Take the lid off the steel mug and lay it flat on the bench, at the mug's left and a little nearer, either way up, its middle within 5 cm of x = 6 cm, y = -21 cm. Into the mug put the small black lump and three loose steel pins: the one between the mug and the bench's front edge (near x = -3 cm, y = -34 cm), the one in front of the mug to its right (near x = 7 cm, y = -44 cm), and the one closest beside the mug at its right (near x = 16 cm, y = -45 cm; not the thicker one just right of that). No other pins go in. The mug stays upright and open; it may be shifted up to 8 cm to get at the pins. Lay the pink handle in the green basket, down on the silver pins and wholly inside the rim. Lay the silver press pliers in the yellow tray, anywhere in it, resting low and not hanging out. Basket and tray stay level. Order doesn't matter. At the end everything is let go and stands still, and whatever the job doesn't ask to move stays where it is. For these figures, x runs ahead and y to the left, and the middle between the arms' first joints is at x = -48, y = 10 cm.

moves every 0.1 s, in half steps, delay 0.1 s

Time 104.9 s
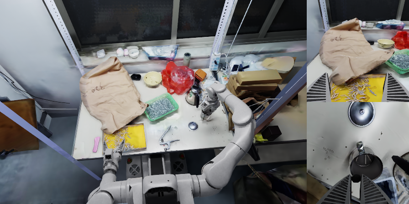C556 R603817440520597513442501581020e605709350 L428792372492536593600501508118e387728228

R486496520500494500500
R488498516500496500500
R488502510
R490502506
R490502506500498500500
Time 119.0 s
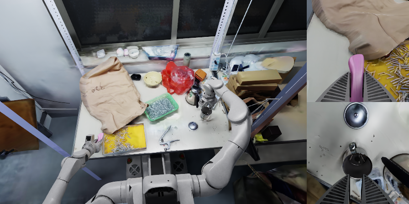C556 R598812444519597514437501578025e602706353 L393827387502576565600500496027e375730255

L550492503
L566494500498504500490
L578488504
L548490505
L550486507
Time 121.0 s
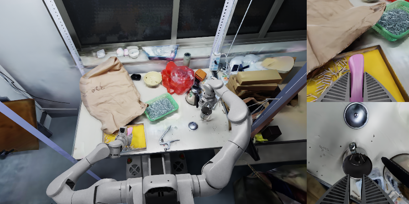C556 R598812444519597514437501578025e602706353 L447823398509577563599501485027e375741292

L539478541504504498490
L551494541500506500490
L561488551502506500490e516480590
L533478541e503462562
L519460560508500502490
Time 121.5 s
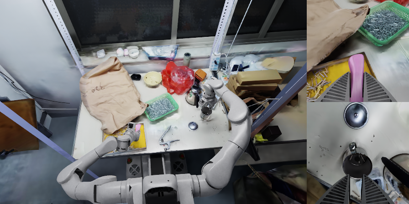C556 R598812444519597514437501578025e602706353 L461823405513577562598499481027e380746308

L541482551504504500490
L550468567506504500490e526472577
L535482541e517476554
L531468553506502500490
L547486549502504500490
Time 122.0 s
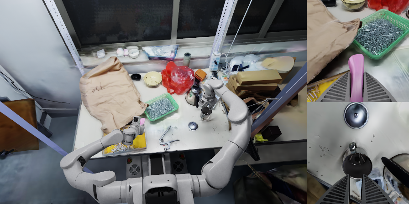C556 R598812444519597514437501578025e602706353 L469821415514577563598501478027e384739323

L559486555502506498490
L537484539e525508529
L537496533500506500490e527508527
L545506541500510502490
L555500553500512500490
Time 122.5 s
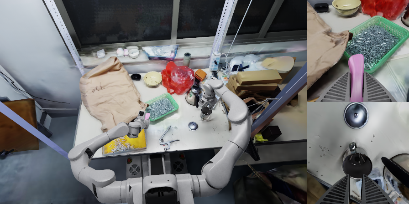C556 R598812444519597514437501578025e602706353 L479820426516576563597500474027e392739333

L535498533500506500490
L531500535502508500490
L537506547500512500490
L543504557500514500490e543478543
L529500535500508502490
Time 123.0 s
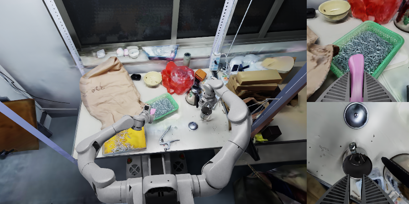C556 R598812444519597514437501578025e602706353 L489821437522576561594500466027e400738342

L525496541502508502490
L533504553500512500490
L539506559500514500490
L525502535500508500490
L523502531500506500490
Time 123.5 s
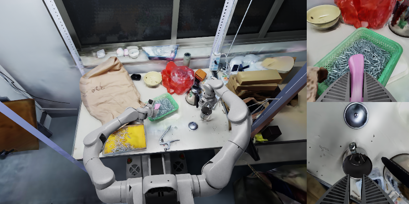C556 R598812444519597514437501578025e602706353 L497822449527576560591500459027e410734350

L525506537500508502490
L527504537500510502490
L525502529500508500490
L512500518
L510500514500504500490
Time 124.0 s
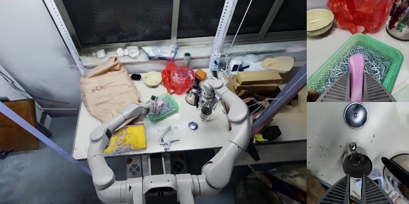C556 R598812444519597514437501578025e602706353 L502823458531576558589500453027e418731355

L510502514
L510502514500504502490
L510502512
L508500510
L504502506
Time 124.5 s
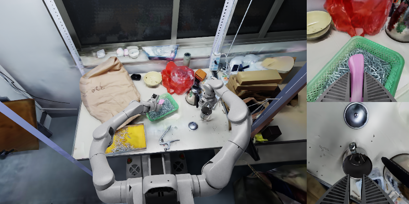C556 R598812444519597514437501578025e602706353 L504823461531576557587500452027e422729356

L504502506500502500490
L506502506
L506500508500504500490
L506500508
L502498506
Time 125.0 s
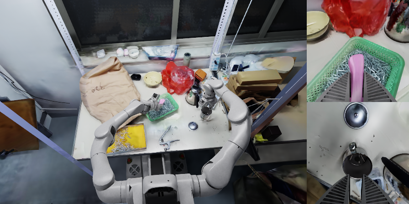C556 R598812444519597514437501578025e602706353 L506824463532576556587500450027e425728357

hold
hold
hold
L500518502
L500532502
L502532498
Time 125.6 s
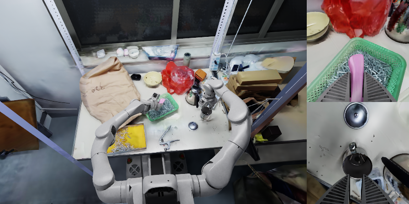C556 R598812444519597514437501578025e602706353 L506825464533576557586501450027e426728358

L502530496
L502528498
L502526496
L502516496
L500514496
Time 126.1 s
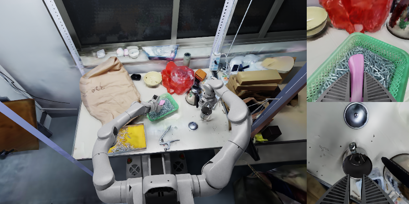C556 R598812444519597514437501578025e602706353 L506831464533576557586501450027e428731357

L500514498
L502516496
L502512496
L500512496
L500514496
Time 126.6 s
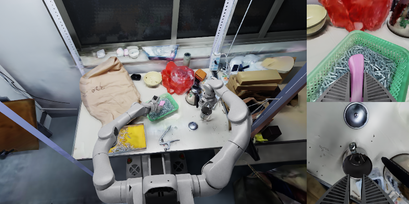C556 R598812444519597514437501578025e602706353 L506833464533576557586501450027e429732357

L500514496
L502510496
L502508496
L502506496
L500506498
L500504498
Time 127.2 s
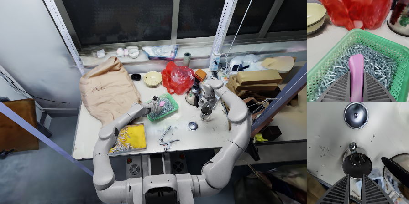C556 R598812444519597514437501578025e602706353 L506834464533576557586501450027e429732357

L500504498
L500504498
hold
hold
hold
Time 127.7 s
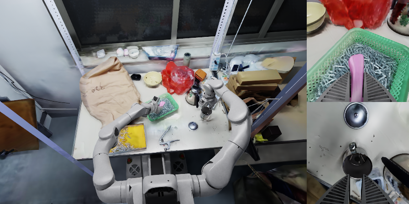C556 R598812444519597514437501578025e602706353 L506835464533576557586500450027e429733357

hold
L500500500500500500518
L500500500500500500518
L500500500500500500516
hold
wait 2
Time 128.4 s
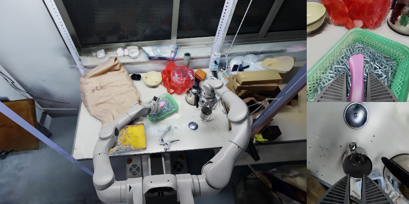C556 R598812444519597514437501578025e602706353 L506835464533576557586500450042e429732357

hold
L498476496
L498452494
L495440462494502504500
L494442430490504506500
L494462422490504508500
L492482426490504508500
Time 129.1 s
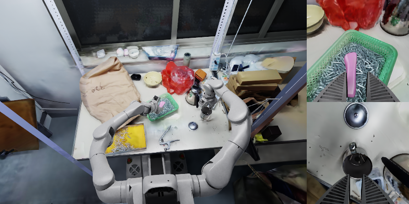C556 R598812444519597514437501578025e602706353 L506825454532579553586500448042e422729356

L498490426488506508500
L497496452492504504500e488514492
L499498454494502504500e488522490
L496512432492504506500
L502512418490506506500
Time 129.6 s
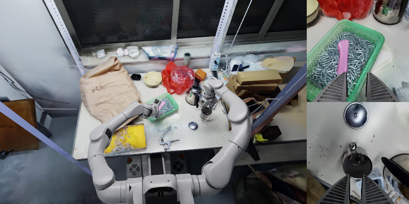C556 R598812444519597514437501578025e602706353 L506823439529584546584501446042e417731354

L499504452494502504500
L499508452494502504500
L501512436492504506500
L500516424490506506500
L499510452494504504500e492486500
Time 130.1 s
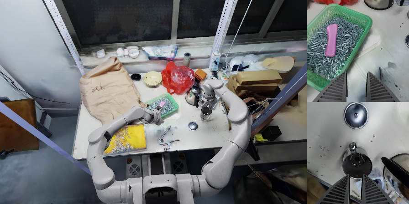C556 R598812444519597514437501578025e602706353 L506825424526588540583501444042e415733353

L499510452494502504500e492482502
L501498448496502504500
L501506436494504504500
L501506458
L499508460496500502500e494474504
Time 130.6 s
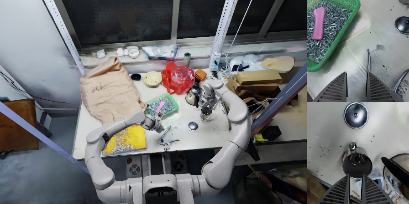C556 R598812444519597514437501578025e602706353 L506828409524591534581500441042e413732352

L499508452496500504500e496466506
L499492466500502502500
L499494474500502502500
L498500480e502472506
L500500482498500502500e504464510
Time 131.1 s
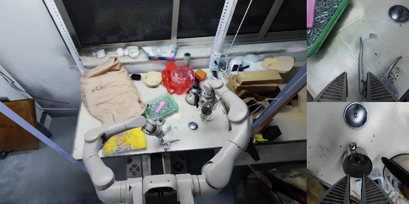C556 R598812444519597514437501578025e602706353 L506832399522593530580501440042e412729352

L502488492
L502492488500500500500
L500498484e504470506
L500500486498500500500e506462510
L504486502
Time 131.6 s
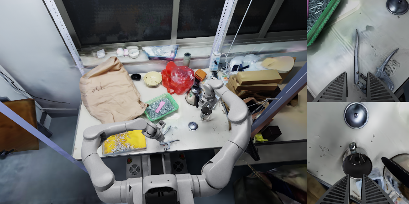C556 R598812444519597514437501578025e602706353 L506833394521593529580500440042e413723354

L502490500
L500498490498502502500e508468508
L500500488e512460510
L506486502
L504488500
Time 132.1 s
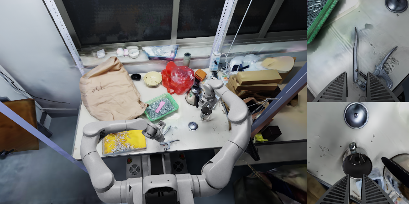C556 R598812444519597514437501578025e602706353 L506833393521594528580501440042e414717355

L502496496e502486502
Le502488502
L504492500
L504494498
hold
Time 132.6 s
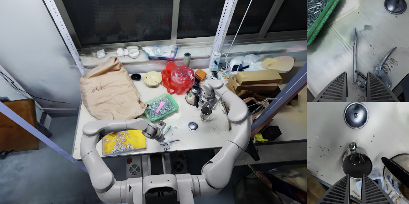C556 R598812444519597514437501578025e602706353 L506832393521594528580500440042e415715356

hold
hold
hold
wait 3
L508512514500498500488
L517524528500496500488
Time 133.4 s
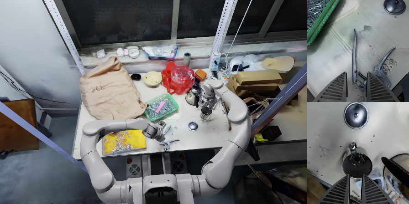C556 R598812444519597514437501578025e602706353 L507832394521594529580501440036e416715356

L515520522500496500494
L512520518e530486511
L512522520500496498500e532482511
L517510530
L510512520
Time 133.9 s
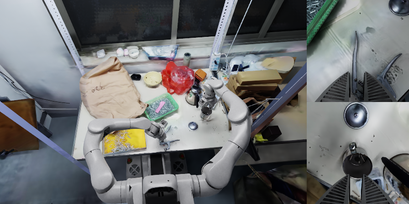C556 R598812444519597514437501578025e602706353 L510837397520594528581500442029e422714358

L504516510
L502518504e516494506
L502512502e518486506
L506500510
L504504508
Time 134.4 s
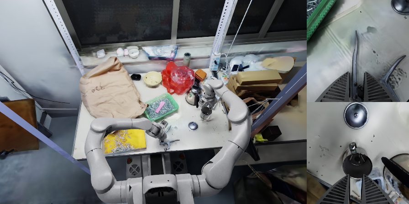C556 R598812444519597514437501578025e602706353 L511841399520594529582500442029e425713359

L500508504
L500508504
L502510504e514492504
L502510502e514490504
L504498508
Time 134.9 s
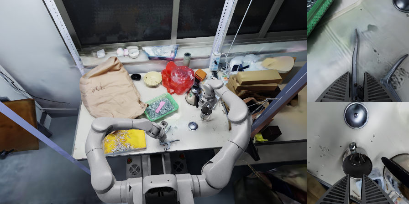C556 R598812444519597514437501578025e602706353 L510843399520594529582500442029e427713359

L502498506
hold
hold
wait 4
L500500502500500500470
L500500500500500500470
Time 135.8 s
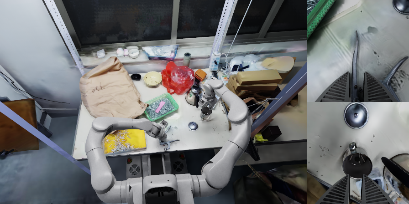C556 R598812444519597514437501578025e602706353 L511843399521593529582500442020e427712360

L500500498500500500490
L500500500500500500490
L500500500500500500490
L498478500
L496454500
L470452505500508502490
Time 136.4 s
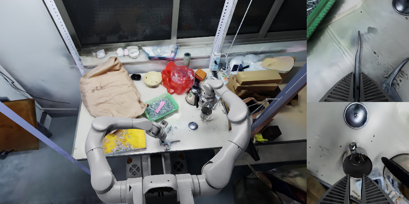C556 R598812444519597514437501578025e602706353 L511841399521594529582500443011e426711359

L444460507500516502490
L436468507502516500490
L432476508502518500490
L428480506500520500490
L424480506500518502490
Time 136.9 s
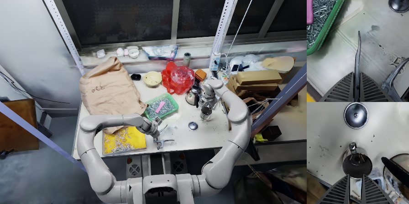C556 R598812444519597514437501578025e602706353 L498833400525593526573500432011e415702355

L422484506500518502490
L424486506500518500490e439498463
L422488506500516500490e441502461
L422496500498516500490
L422500500498516502490
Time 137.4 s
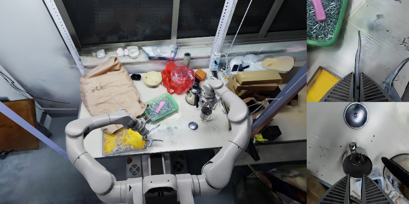C556 R598812444519597514437501578025e602706353 L480829401529593522560500420011e401699346

L424496506500516502490
L424496506500516500490e459502463
L424494506500514500490e459506461
L426498504500514500490
L432502502500514500490
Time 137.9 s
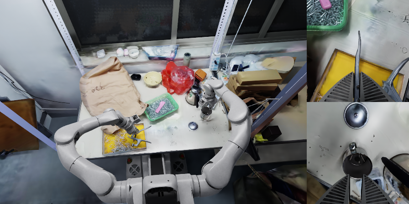C556 R598812444519597514437501578025e602706353 L459829402531594516545500411011e391698338

L442496509500512498490
L454494511500510498490
L460496511502508500490
L476496507
L482496504502502500490
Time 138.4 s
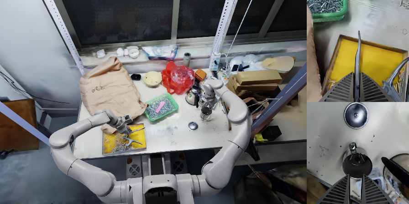C556 R598812444519597514437501578025e602706353 L448829402533594513538500407011e387698333

L480498504500504500490
L478498505
L482498506500504500490
L486498504
L490498504e492508492
